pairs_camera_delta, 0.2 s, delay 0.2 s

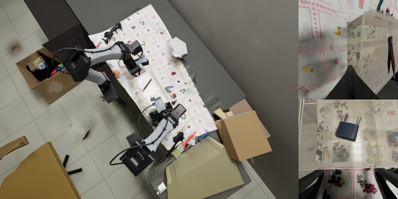R 53 57 959, -31 -31 90, 86 -49 14, 95. L -70 -153 993, 37 53 76, 45 62 -64, 0. Camera 1016, 0 -18 -98

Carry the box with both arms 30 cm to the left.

R: position x=-67 y=-113 z=-27 rotation rx=+9.4 ry=-5.5 rz=-4.3 grip=+1 | L: position x=-17 y=-60 z=-16 rotation rx=-6.1 ry=+8.3 rz=-1.4
